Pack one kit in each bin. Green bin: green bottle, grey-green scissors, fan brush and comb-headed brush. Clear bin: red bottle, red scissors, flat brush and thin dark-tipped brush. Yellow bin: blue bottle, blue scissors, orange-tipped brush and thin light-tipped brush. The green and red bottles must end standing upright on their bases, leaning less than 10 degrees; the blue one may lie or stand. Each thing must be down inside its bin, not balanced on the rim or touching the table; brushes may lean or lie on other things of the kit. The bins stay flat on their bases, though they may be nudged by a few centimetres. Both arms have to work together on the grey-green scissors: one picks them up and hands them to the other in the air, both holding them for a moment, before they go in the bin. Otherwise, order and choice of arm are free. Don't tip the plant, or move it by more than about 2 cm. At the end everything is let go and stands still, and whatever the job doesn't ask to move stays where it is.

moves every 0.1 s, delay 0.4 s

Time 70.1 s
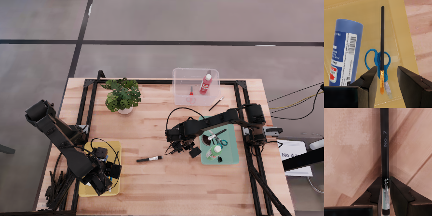C565 R530759318499600499443500582007 L434733285508598517597496476022

hold
hold
R501490500
R501479500
R502456509500509500494
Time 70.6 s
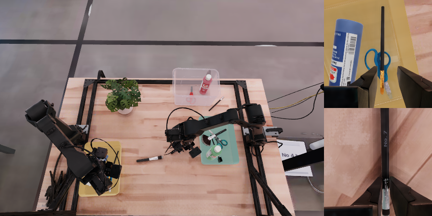C565 R530759318498600499443500582007 L434733285508598517597496476022

R504440519500518501494
R506441534500532502494
R509451543500540501494
R508462547500545501494
R508468546500545502494
R508473546500545502494
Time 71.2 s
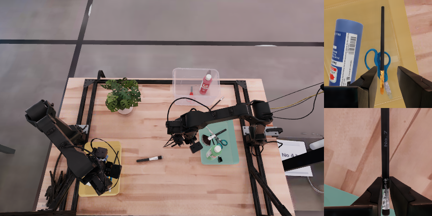C565 R532739324499600500463500593007 L434733285508598517597496476022

R508476546500545502494
R508479546500545502494
R508481546500545502494
R508484547500545502494
R509487547500544502494
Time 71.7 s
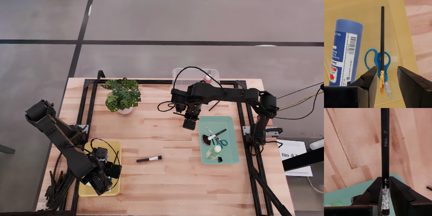C565 R535724348498600503541499591007 L434733285508598517597496476022

R509493548500544502494
R508497548500545503494
R507515547500543503494
R507531546501541503494
R504553529501526501494
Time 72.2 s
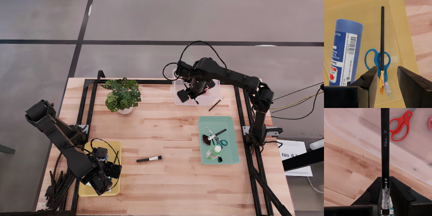C565 R539717372499600505593499536007 L434733285508598517597496476022

R501565514500512501494
R499564503
R498557502
R498539502
R498526501
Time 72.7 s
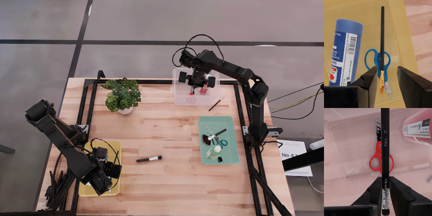C565 R543737389500600507598501482007 L434733285508598517597496476022

R499510501501500500517
R500503501501500500517
R499498501501500500513
R500499500
R499498501
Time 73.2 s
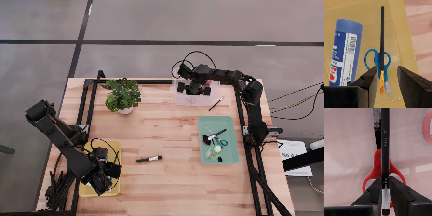C565 R543756389500600507598502482009 L434733285508598517597496476022

hold
hold
hold
hold
hold
hold
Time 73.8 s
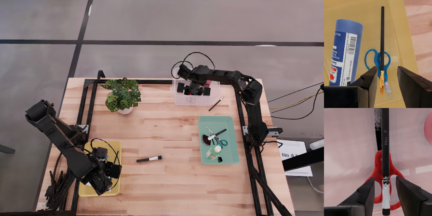C565 R542755390500600507598502482022 L434733285508598517597496476022

R500489500
R501478499
R501454500
R502437499
R513430499496501501500
R526436499492503501500
R546452501487507505500
R559464502484511508500
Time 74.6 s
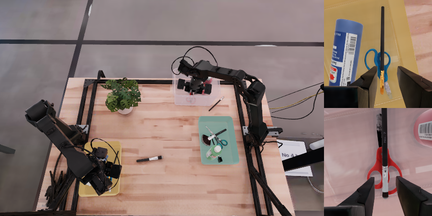C565 R542738390500600508598502482022 L434733285508598517597496476022

R567476503486515513500
R567481503490518516500
R569490504492522518500
R569496504492524519500
R554521503486521515500
